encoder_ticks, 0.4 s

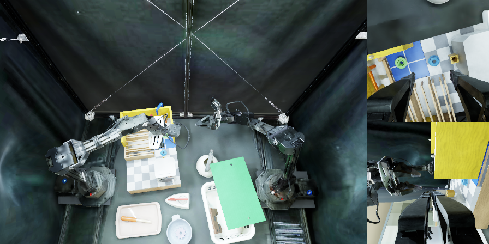R joints -59 20 23 106 75 -47, 279 -55 219, -17 99 1, 2 2 -100, 0. L joints 30 -1 -1 -9 76 34, 173 107 254, -1 -31 -95, -100 8 -2, 50. Camera -218 11 1244, 44 0 -90, 2 -100 0
1372,2277,2305,3258,2896,1517,0,2386,2039,2040,1948,2913,2431,50

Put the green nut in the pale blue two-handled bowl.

1372,2277,2305,3258,2896,1517,0,2490,2100,2017,1907,2904,2542,49
